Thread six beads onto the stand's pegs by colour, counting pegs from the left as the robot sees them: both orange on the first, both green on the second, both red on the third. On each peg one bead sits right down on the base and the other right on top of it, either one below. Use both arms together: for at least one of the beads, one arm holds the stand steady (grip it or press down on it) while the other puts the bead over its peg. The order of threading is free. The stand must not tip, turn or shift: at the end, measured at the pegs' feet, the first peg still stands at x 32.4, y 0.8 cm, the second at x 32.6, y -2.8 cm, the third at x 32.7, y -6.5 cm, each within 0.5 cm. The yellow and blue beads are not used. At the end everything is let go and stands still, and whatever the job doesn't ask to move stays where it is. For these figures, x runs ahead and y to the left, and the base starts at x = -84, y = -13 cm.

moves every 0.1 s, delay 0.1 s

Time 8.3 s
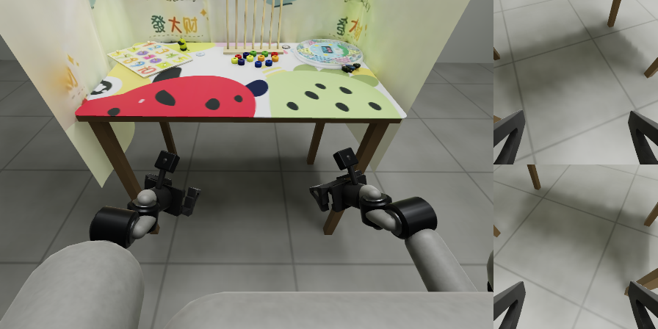C545 R554629359465558574590500543089e587602241 L458628355530557576593500463089e441601233

R500498500e499498500 L500498500e500498500
R500497501e500498500 L500498500e500498500
R500497501 L500497500
R500497501 L500497500
R500498500 L500498500
R500498500
R500498501 L500498500
R500497501 L500498500
R500498500 L500498500
R500498500 L500498500
R500497501 L500498500
R500497501 L500498500
R500497501
R500498500
R500498500
R500490501e500492500 L500491500e499491500
R500483501e500485500 L500484500e499484500
R500478501e500480500 L500480500e500480500
R500477501e500478500 L499478500e500478500
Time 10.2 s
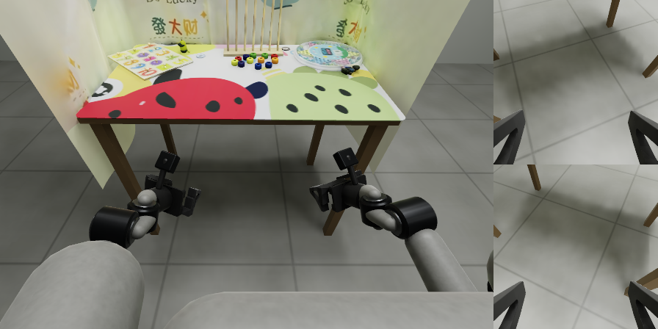C545 R555633360465558574590500543089e588606241 L459633355530557576593500463089e442605233

R500477501e500478500 L499478501e500478500
R500477500e500478500 L499477501e500478500
R500477500e500478500 L500477501e500478500
R500477501e500478500 L500477501e500478500
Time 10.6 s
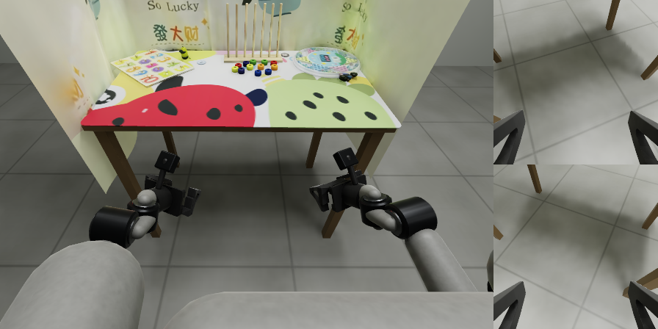C545 R556632358466558574591500542089e587605239 L460632355531557576592500462089e441604233

R500477501e500478500 L500477500e500478500
R500477500e500478500 L500477501e500478500
R500477500e500478500 L500477501e500478500
R500477501e500478500 L500477501e500478500
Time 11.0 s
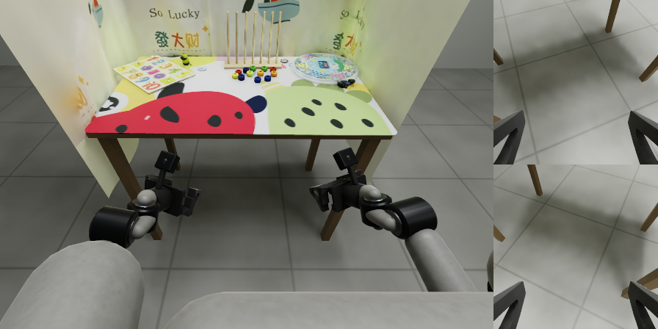C546 R556629359465558574591500542089e588603240 L460629355531557576593500462089e442602233

R500477501e500478500 L500477500e500478500
R500477500e500478500 L500477501e500478500
R500477500e500478500 L500478500e500478500
R500477501e500478500 L500477501e500478500
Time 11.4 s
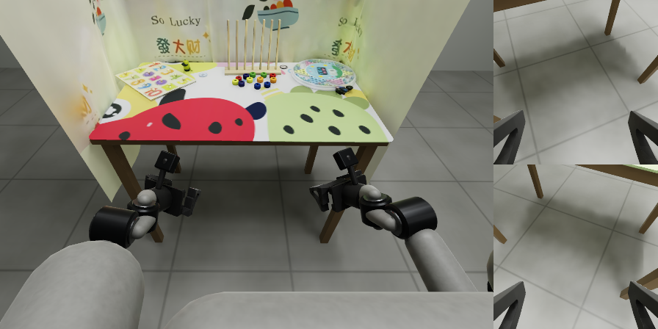C546 R555629358465558574590500543089e588602239 L459629353531557576593500463089e441601231

R500477501e500478500 L500477500e500478500
R500477501e500478500 L500477500e500478500
R500477501e500478500 L500478501e500478500
R501478500e500478500 L500478500e500478500
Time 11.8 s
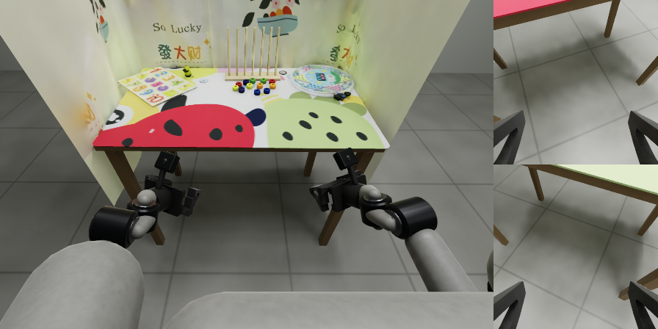C544 R556625360465558574591500542089e588598241 L460624357531557576593500462089e442597235

R501477501e500479500 L501477500e500479500
R500477501e500479500 L501478500e500479500
R500477501e500478500 L500478500e500478500
R500476501e500478500 L500478500e500478500
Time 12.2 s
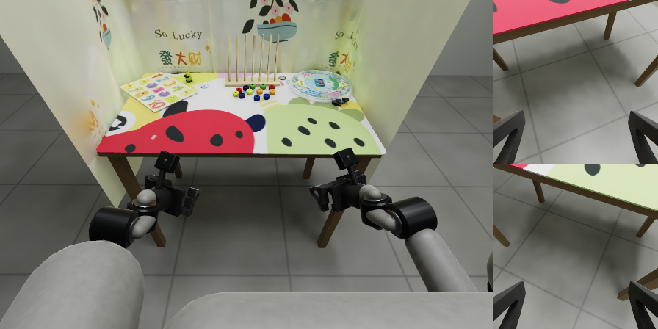C546 R555630359465558574590500543089e588603240 L459630355531558576593500463089e441602233

R500477500e500478500 L500478500e500478500
R500477501e500478500 L500478501e500478500
R500476501e500478500 L500478501e500478500
R500477501e500478500 L501477501e500478500
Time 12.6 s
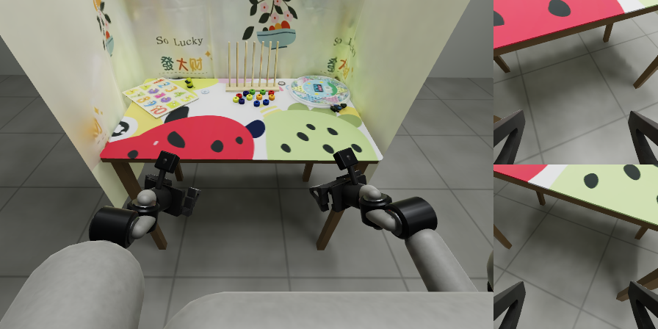C545 R552628359465558574591500542089e584601240 L456628355531558576593500462089e438600234

R500477501e500478500 L501476501e500478500
R501477501e500478500 L501477501e500478500
R501477501e500478500 L501477501e500478500
R500477500e500478500 L501477501e500478500
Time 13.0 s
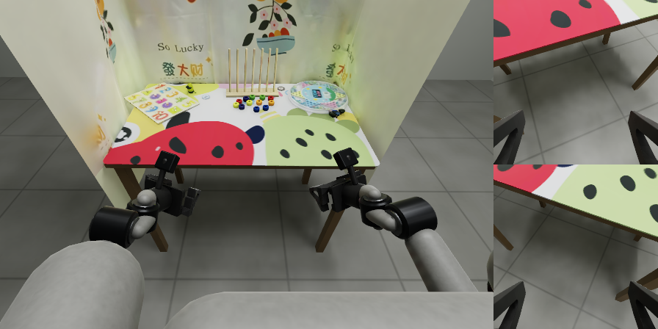C545 R555627358466558574591500542089e587601240 L459627355531558576593500462089e440600233

R501477500e500478500 L501477501e500478500
R500477501e500478500 L501477501e500478500
R500477501e500478500 L501477501e500478500
R500477501e500478500 L501477501e500478500
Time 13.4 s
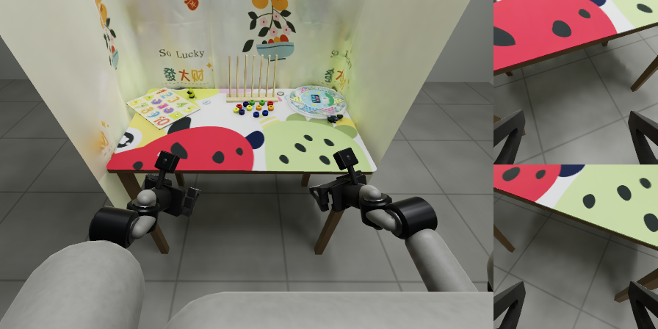C545 R554628361465558574591500542089e586602243 L458628357531558576593500462089e440600236

R501484501e500485500 L501483500e500485500
R501491501e500492500 L500491500e500492500
R500496500e500497500 L500496500e500497500
R501497501e500498500 L500498500e500498500
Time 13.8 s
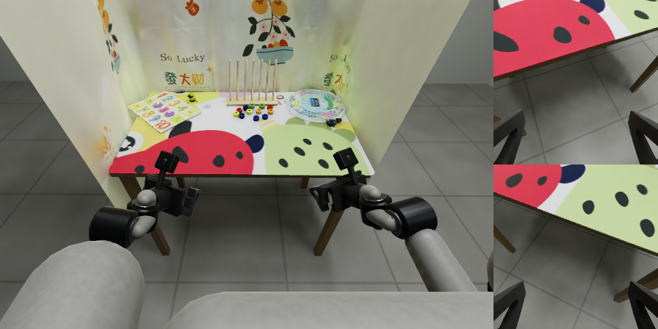C546 R555630359465558573590500543089e589603241 L459630354530558576593500463089e442602232

R500497501e500498500 L500498500e500498500
R500497501e500498500 Le500498500
R500497501
R500497501 L500498500
R500497501
R500497501
R500498500
R501498500
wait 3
B505499500
B510498500
B515498500
B518497500
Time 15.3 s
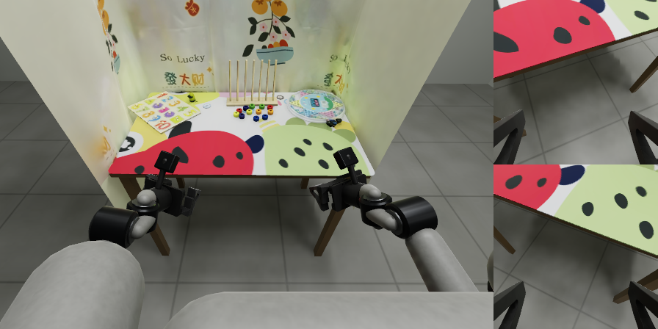C546 R555629360465558574590500543089e589603242 L459630355530558576593500463089e442602233

B519497500
B519497500
B518497500
B518497501
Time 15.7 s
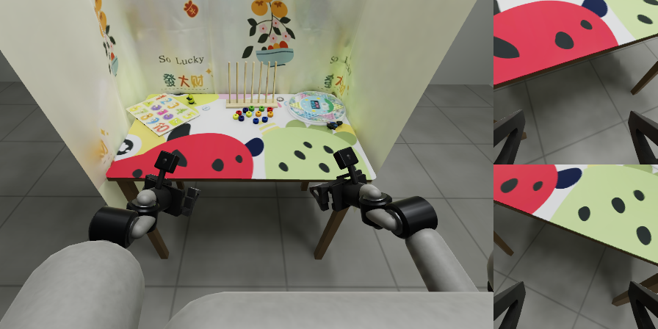C546 R556628360466558574591500542089e588603241 L459629356531558576592500462089e441601234

B518497501
B519496500
B519496500
B519496501
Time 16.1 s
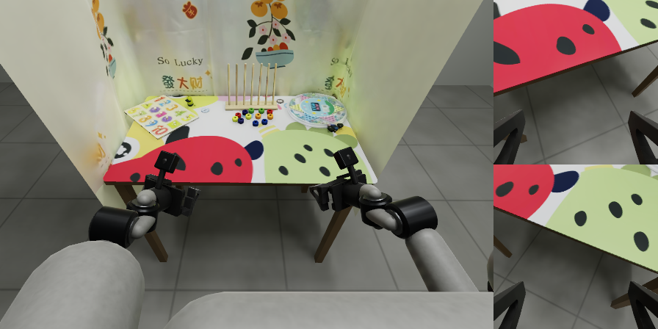C546 R554628360466558575591500541089e585602241 L457628357532558575592500461089e438601236

B519497501
B518497500
B518497500
B518497501
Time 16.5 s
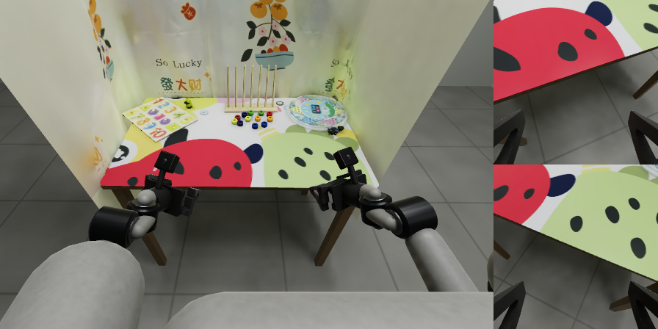C546 R554631360465558574591500542089e587605241 L458632355531558576593500462089e440604234

B519497501
B519497501
B519496501
B519496501
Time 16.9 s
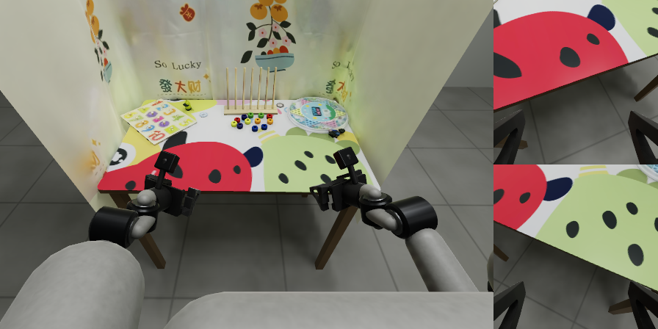C546 R557630361466558574591500542089e589604242 L460631357531558576593500462089e442603236

B519496500
B519497500
B518497501
B518497501
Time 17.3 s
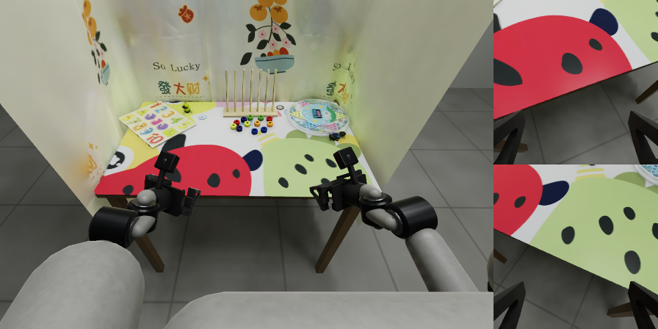C546 R555626355466558574591500542089e587600236 L458626351531558576593500462089e440599230

B518497501
B518496501
B519496501
B519496501
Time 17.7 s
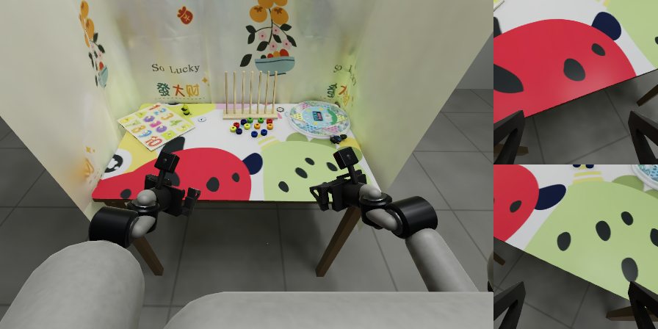C545 R553634357465558574591500542089e586608238 L457634353531558576593500463089e439607231

B519497501
B519497501
B519497500
B518497500
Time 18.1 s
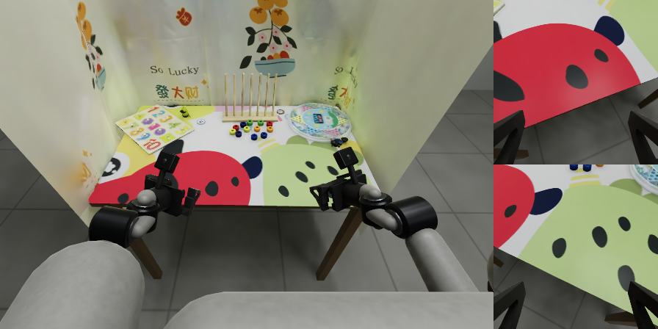C545 R551630358466558574591500542089e583604239 L455630354531558576593500462089e436603233

B518497501
B518497501
B519496501
B519496501
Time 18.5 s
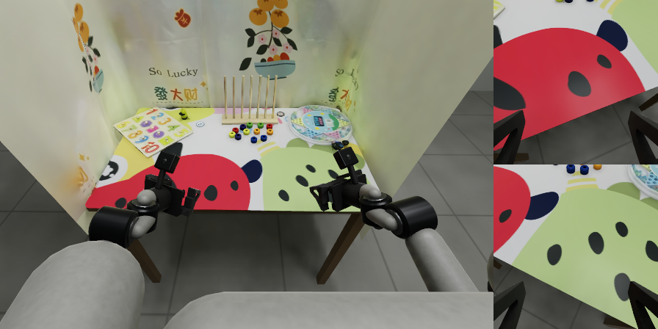C545 R554629359467558575591500541089e585603240 L458630356532558575592500461089e438602235

B519496501
B519497501
B518497501
B518497500
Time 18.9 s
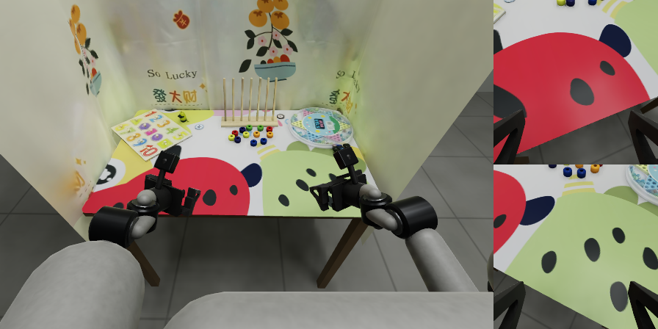C546 R555632363465558574591500542089e587606244 L459632359531558576593500462089e441604237

B518497500
B519496501
B519496501
B519496501
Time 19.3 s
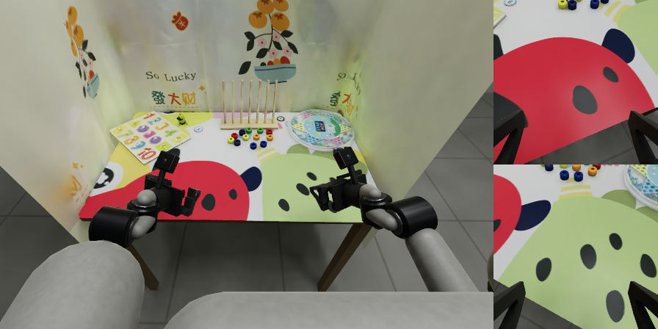C545 R555629359465558574590500543089e588603241 L459630355530558576593500463089e441602233

B519497501
B519497501
B519497501
B518497500
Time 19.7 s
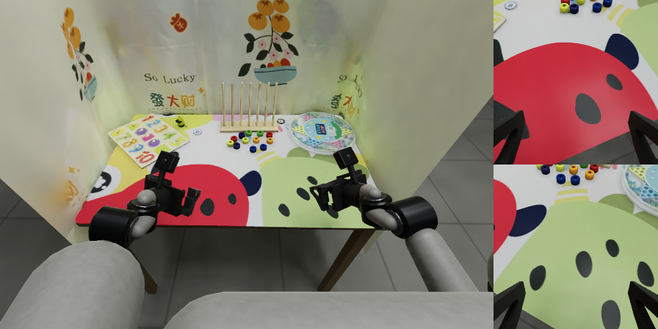C545 R559629361465558574590500543089e593603243 L463630357530558576593500463089e446602235

B518496500
B518496501
B518496501
B519497501
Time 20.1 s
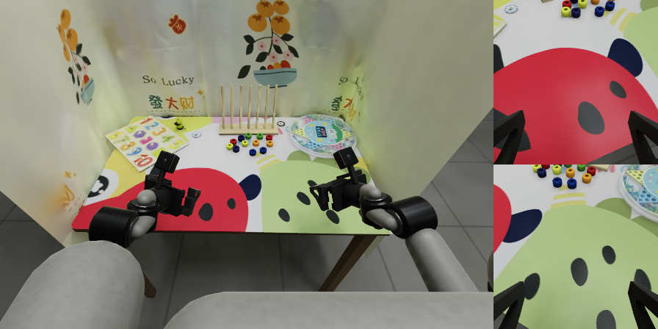C546 R558630357465558574590500543089e591604238 L462630352530558576593500463089e444603230

B519497501
B519497501
B519497501
B519497501
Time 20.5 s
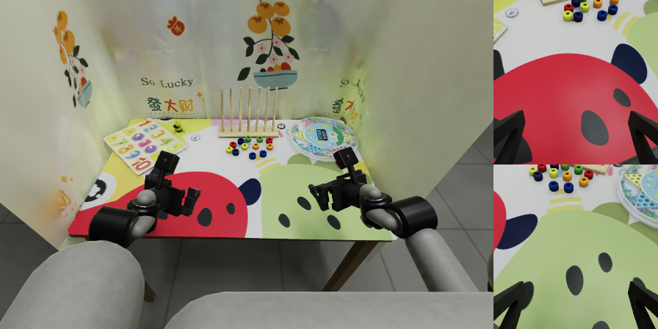C546 R554631360466558574591500542089e586606241 L457632356531558576593500462089e439604234

B518496500
B518496500
B518496501
B519497501
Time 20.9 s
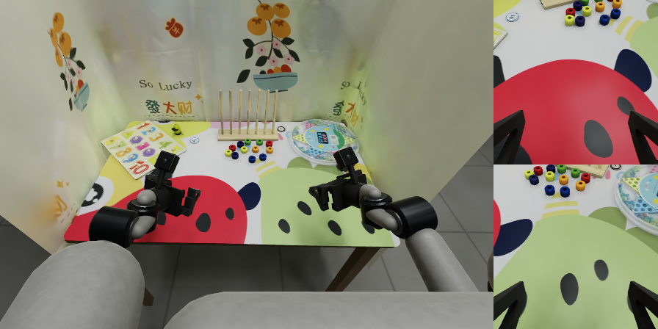C546 R558630360465558574590500543089e590604242 L461630356531558576593500463089e444602234

B519497501
B519497501
B519497500
B518497500
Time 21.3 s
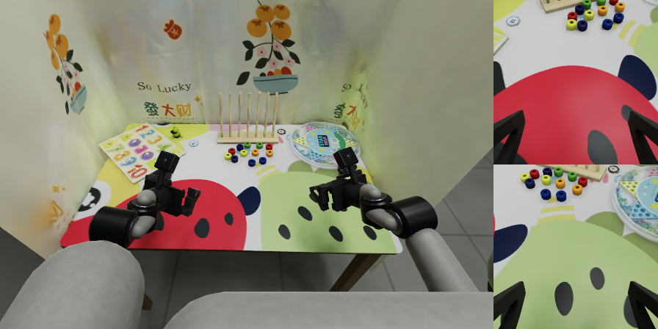C546 R555630359464558574590500544089e589604241 L458631354530558576593500464089e442603232

B518497501
B518496501
B519496501
B519496501
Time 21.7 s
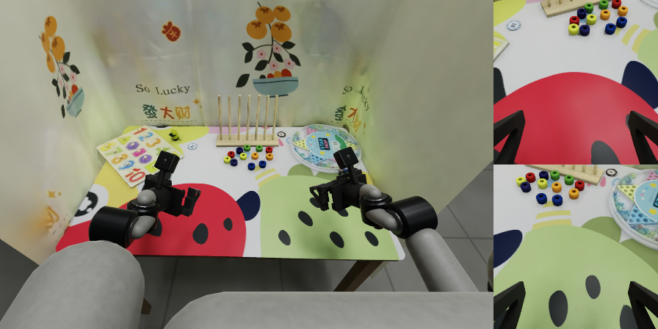C545 R553629364466558574591500542089e585603245 L457629360531558576593500462089e439602239

B519497501
B519497501
B519497501
B518497501
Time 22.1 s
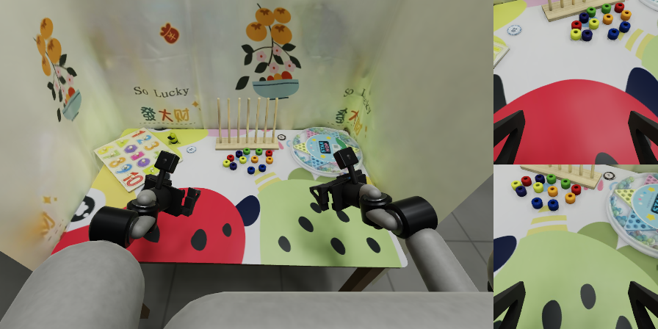C546 R556633358465558574591500542089e589607239 L460633354531558576593500462089e442606232

B518496501
B518496500
B519496500
B519497501
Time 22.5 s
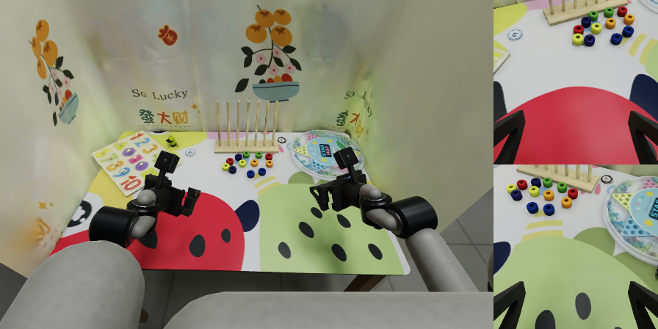C546 R553631357466558574591500541089e584605238 L456631354532558575592500462089e437603232

B519497501
B519497501
B518497501
B518496501
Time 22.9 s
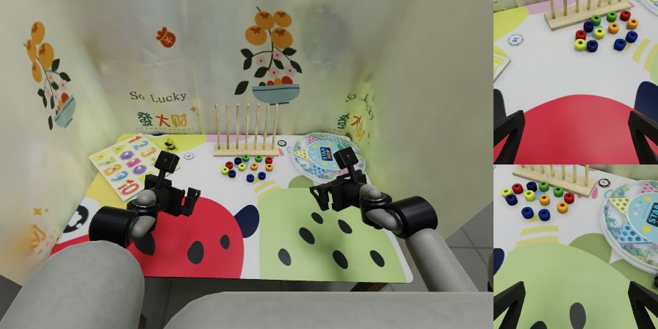C546 R553631359466558574591500542089e585605241 L457632356531558576592500462089e439604234

B518496500
B519496501
B519497501
B519497501
